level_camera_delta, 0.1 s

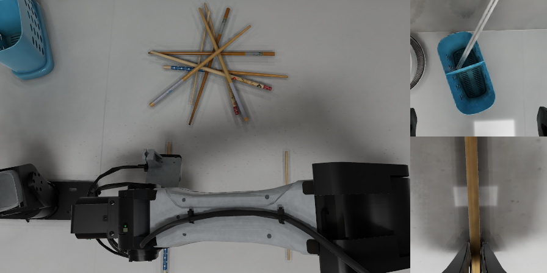R -75 696 -17, 0 100 -1, 100 0 -1, 11. L -341 417 286, 3 89 45, 100 -1 -4, 98. Camera 712, -1 98 18, 100 1 0

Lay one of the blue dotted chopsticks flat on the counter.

R500500500500500500508 L500500500
